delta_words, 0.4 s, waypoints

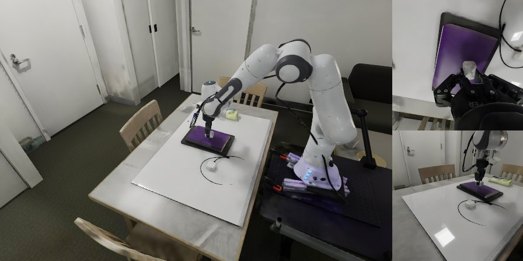R 74 805 1023, 2 100 1, -18 1 -98, 37. Camera 884, 0 61 80, 100 1 0

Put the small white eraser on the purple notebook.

R left 11 down 18 away 2 tipnear 1 cw 1 tipleft 1 close 37
